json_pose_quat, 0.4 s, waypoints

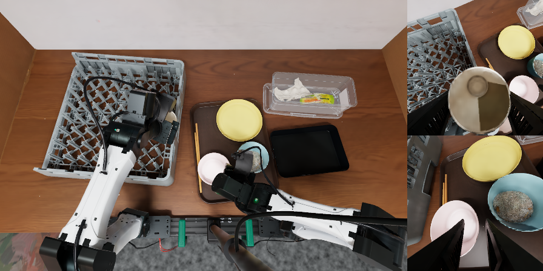R 193 -61 88, 66 11 -74, -8 -97 -21, 34. L 304 158 215, 48 -22 -85, -42 -91 0, 74. Camera 10 45 900, 35 -1 -94, -1 -100 1
{"right": {"position": [0.193, -0.061, 0.088], "rotation": [0.087, -0.930, 0.074, -0.348], "gripper": 0.034}, "left": {"position": [0.304, 0.158, 0.215], "rotation": [0.058, 0.939, -0.207, 0.270], "gripper": 0.074}}

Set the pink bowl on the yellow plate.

{"right": {"position": [0.193, -0.057, 0.045], "rotation": [0.082, -0.932, 0.072, -0.345]}, "left": {"gripper": 0.061}}
